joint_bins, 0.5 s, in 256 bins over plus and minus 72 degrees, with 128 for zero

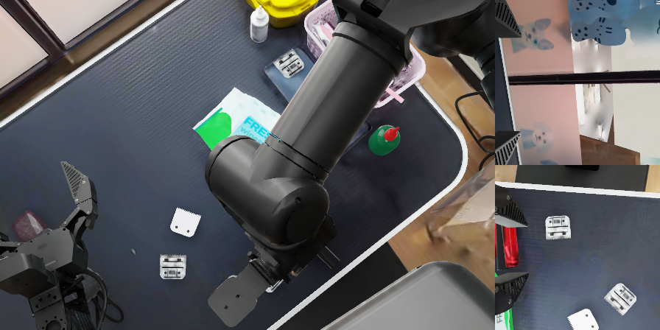R joints -90 -16 107 -125 -115 71 -36, 199 -15 91, 2 1 -100, 98 20 2, 60. L joints 22 11 8 -134 10 31 -7, 484 241 184, 96 -12 -25, -13 -99 -2, 108. Camera 196 35 960, 15 -10 -98, -54 -84 0

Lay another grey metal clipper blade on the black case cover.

136 137 134 133 130 123 123 142 128 128 128 128 128 128 128 255
